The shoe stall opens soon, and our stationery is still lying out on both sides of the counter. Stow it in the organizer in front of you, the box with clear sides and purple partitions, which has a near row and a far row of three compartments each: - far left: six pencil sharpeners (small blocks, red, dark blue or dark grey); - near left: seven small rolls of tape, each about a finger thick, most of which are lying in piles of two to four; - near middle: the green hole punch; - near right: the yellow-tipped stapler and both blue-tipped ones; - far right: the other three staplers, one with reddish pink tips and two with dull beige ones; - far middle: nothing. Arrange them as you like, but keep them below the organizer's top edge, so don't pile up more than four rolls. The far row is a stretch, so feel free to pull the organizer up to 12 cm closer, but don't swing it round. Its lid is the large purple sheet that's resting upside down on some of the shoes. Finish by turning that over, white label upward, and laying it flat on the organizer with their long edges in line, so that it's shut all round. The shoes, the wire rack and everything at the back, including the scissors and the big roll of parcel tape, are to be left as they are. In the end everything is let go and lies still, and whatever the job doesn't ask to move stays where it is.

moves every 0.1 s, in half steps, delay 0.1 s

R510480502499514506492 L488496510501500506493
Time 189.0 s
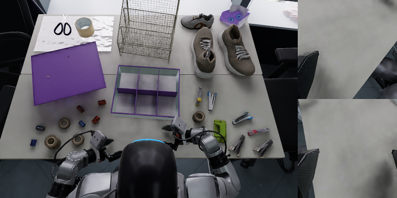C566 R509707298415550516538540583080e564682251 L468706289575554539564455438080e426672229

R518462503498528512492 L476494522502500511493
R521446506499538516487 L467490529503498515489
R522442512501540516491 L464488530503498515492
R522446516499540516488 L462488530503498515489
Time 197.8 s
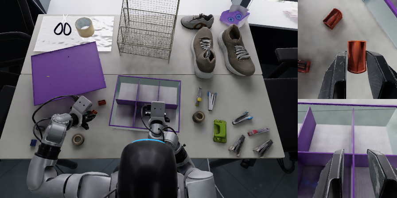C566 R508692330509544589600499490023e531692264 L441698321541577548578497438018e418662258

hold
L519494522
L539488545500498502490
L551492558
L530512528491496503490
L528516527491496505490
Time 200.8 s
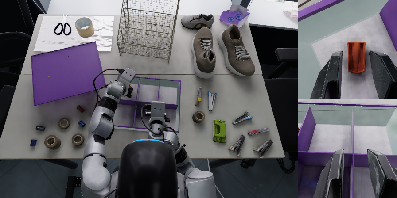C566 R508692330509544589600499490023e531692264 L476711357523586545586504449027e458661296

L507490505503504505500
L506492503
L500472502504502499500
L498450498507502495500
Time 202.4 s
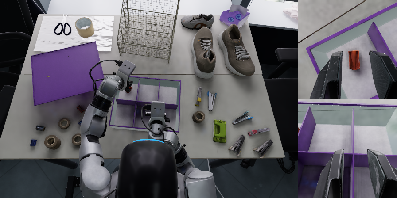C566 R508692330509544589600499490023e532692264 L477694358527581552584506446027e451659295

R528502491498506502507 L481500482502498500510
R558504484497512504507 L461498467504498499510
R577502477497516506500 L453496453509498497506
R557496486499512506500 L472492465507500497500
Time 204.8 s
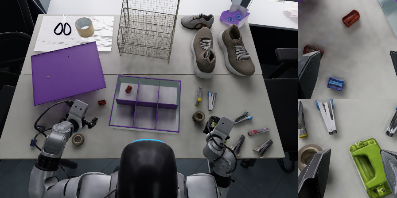C566 R572696308541559570584506446053e555689241 L435695318526572564591505458074e418665248

R562504472493516505500 L450494473502490500500
R571504466493518505500 L441498467500488502500
R582504462491520505500 L432504458496486501500
R562500470493516505500 L446500470498490502500
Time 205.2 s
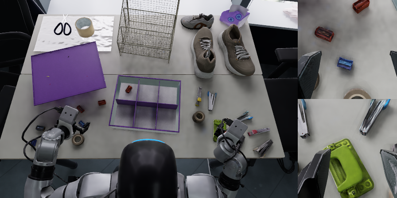C566 R583698303546563562578506437053e558686239 L428695312524573565592504462074e418664241

R562500470493516503500 L444500470498488500500
R569500463493518505500 L439504463498488500500
R581502455491522505500 L429508453496486501500
R563498466495516503500 L445504466497488504500
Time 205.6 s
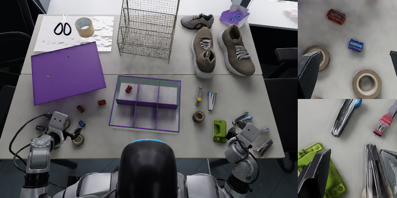C566 R592699298549567556572504431053e562683237 L421695308522573565594501466074e419662236

R562500468495516503500 L443504466498488502500
R571498464493520503500 L438506459496488501500
R583498456491522503500 L431508453494486501500
R565498463493518503500 L444506462493488503500
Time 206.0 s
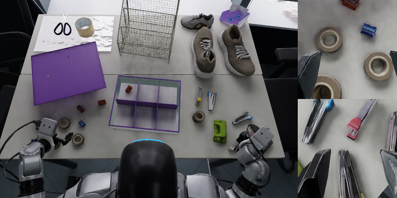C566 R604700292552571547565503424053e565679237 L412696301519574565596499472074e420661231

R557496467494516501500 L451504467495490503500
R552494473496514501500 L453506465496492501500
R549494474496514499500 L455506466496492501500
R543494475496512499500 L461506469493492503500
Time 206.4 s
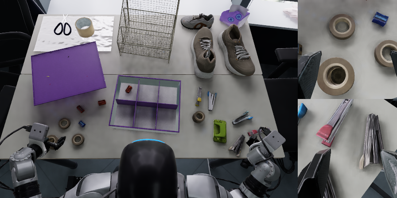C566 R611701288554574540559501420053e568676236 L406696298518573565597498475074e420660230

R536492480498510500500e514478490 L466506472493492503500
R531488483500508498500e512478490 L470506474495492503500
R527490486500508498500 L472504477495494503500
R524490490502506500500 L474504477495494503500
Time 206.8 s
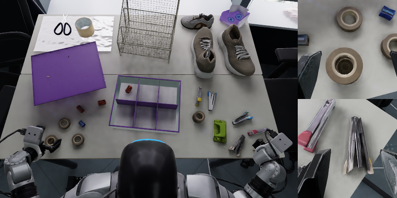C566 R615701285555575537556499417053e570674236 L403696296517574565597497477074e420659229

R526488488500506498500 L474506475493494503500
R527490486500508498500 L476504477495494505500
R522488490500506498500 L477504480495494505500
R517486493 L483502483495496503500
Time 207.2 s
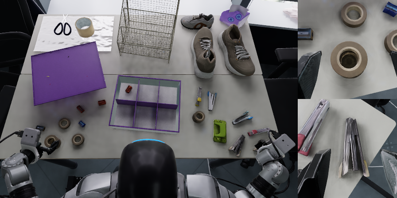C566 R617702284555576535555499416053e571672236 L401696294516574565598497479074e420659229

R513486496 L485504483495496503500
R511486496 L487504483495496503500
R511486496 L486504485495498505500
R511486496 L486504485495496503500
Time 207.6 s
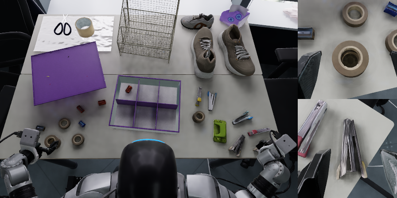C566 R618702284555576535554499416053e571672236 L400697294516574565598497479074e420659228

R509488497 L490502490
R504492499 L495500495
R502496498 L497500495
hold
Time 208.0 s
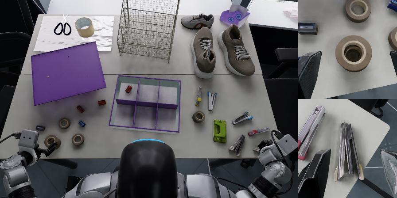C566 R619700284556575535553499415053e571671236 L399697293514575564598498480074e420659228

hold
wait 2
R508520514497496504500 L500526498496500501500
R517542529495490507500 L500550498492500501500
R521556528490490508500 L502562500494500501500
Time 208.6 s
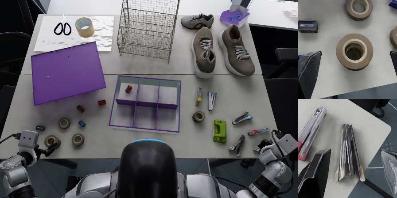C566 R620701285554576536555500417053e572671237 L399699292514576564598498481074e421659228

R517560519490492508500 L502560500
R510556510493496505500 L502554502
R507550505 L502552502
R504530501 L502536500
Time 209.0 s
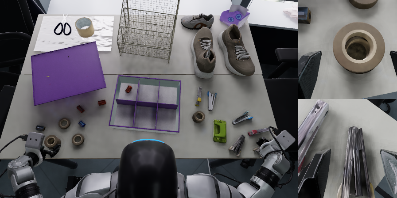C566 R622710289549579535559499419053e574669241 L399708293514577562598498481074e421663230

R500518500 L504518501
R498508500 L504506501
R498506500 L504504503
R498506502500500500460 L504502503500502500460
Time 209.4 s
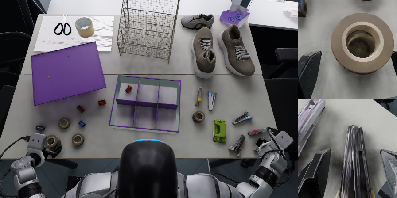C566 R623712289550579535559499419053e573669242 L399711293513578562598498481074e421665231

R498506502500500500460 L504502503500502500460
R500504502500500500460 L502502500500502500460
R500502500500500500474 L502500500500502500460
R498502500500500500474 L502500500500500500460
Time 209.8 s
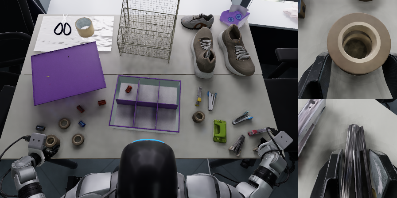C566 R623713289550579535559499419027e573670242 L399711293514577562598498481049e421665231

R498502500500500500474 L502500500498500500460
R498478500 L502476500
R500454500502498498490 L502452500
R497428504507496493490 L503422505502502498490
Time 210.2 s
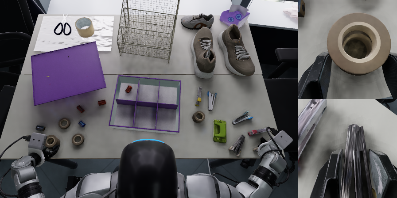C566 R622711288549580534559498419027e574669241 L399709292513579559598498481049e421663230

R502404514513496486490 L508404514505504497490
R500430514510496490490 L506430511505502497490
R501460508507498495490 L505464509505500497490
R502484502 L503486507
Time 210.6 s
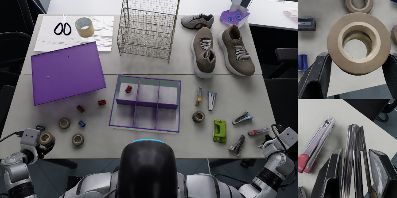C566 R623701290553576539560499420027e574667240 L399698293514579560598498479049e419658230

R502488502 L501492504
R502490502 L501492504
R502490502 L501492504
R502494502 L501494504
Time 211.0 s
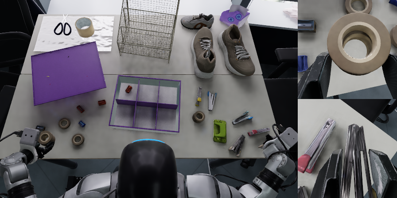C566 R623700290553575540560500420027e574667240 L399698293515578561598498480049e419657230

R502496502 L502496502
hold
hold
hold
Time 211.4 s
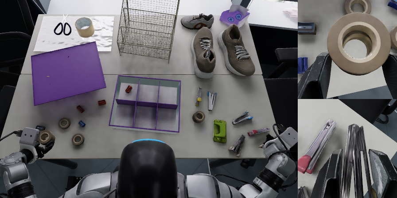C566 R623699290553575540560500420027e574667240 L399697293515578561598497480049e419657230

hold
R475498518500492498490 L508500503500502500490
R451498536500486498490 L517498509500504500490
R432498549500478498490 L522498512500506500490
R427504548500478500490 L532498516500508500490
R427504546500478498490 L541500519500510500490
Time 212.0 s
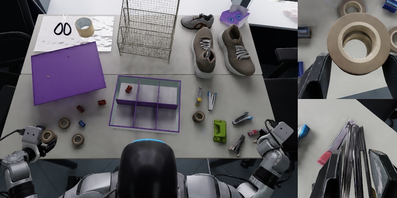C566 R616698296551573545566499425027e573669242 L402697295517578561597497477049e419657230

R427504548500478500490 L547500520500512500490
R427502548498476498490 L553500523500514500490
R425504548498476500490 L557500524500514500490
R425506546498478500490 L561500525498516498490
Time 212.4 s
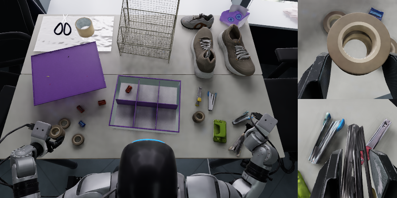C566 R602697306545572553577498436027e571673246 L411696300522577560595498468049e419658232

R425506548498478500490 L561500525498516498490
R423506547498476500490 L561502525498516500490
R425506546498476500490 L559502525498514500490
R423506545498476500490 L561502523498514500490
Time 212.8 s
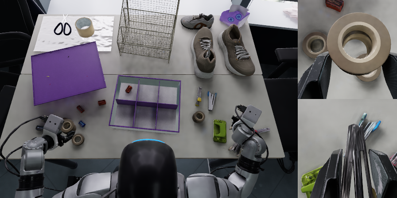C566 R590697315539571558584498446027e570675251 L422694305528577558591498459049e418659236

R421506547500476500490 L561504523498514498490
R421506545500476500490 L561504523498514498490
R419506543498478500490 L561504523498516500490
R419504543496478499490 L561506521496516499490
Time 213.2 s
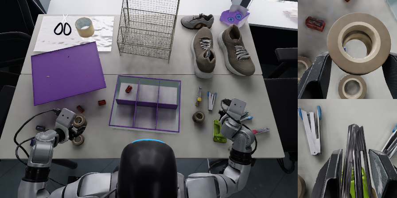C566 R580697322533571563590497456027e568677256 L431694310533576556588498452049e417659241

R417504542496478499490 L559506521496516501490
R420506541494480499490 L559508521496514501490
R418508540492480499490 L562508519496514501490
R418506540492480499490 L560510519496514501490
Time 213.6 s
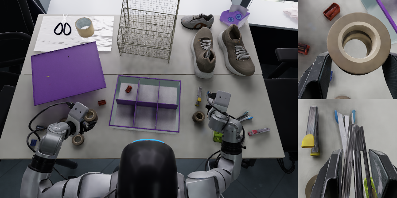C566 R567696329527571565594495467027e564677264 L442693315537576553583499444049e416660249

R416506538490478498490 L560510517495516503490
R415506536490478498490 L560512519495516503490
R416504536492478499490 L558512518497516504490
R416504536492478497490 L560512519495514503490
